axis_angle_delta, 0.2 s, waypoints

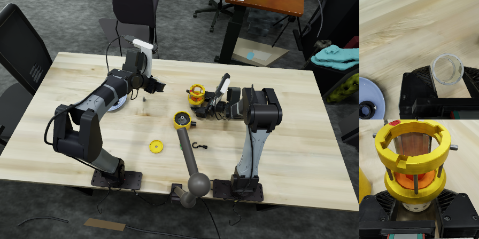R 409 -54 26, 34 88 -34, 93 -36 0, 56. L 404 141 160, 61 -27 -75, -41 -91 0, 52. Camera -170 -8 846, 50 3 -87, 9 -100 2

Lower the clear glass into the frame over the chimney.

right position: 0.0 0.0 0.0; gripper: 1.5
left position: 0.4 -3.0 2.3; rotation: -0.08 -0.33 -0.94 6.1; gripper: 4.6
